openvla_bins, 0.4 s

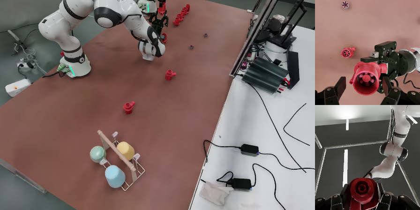R 31 -659 1184, 29 -95 -10, -94 -30 14, 56. L 33 -686 1150, -4 59 80, -33 75 -57, 65. Camera 859, 6 -60 -80

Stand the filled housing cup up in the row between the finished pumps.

128 128 128 128 128 128 50 128 128 128 128 128 128 196
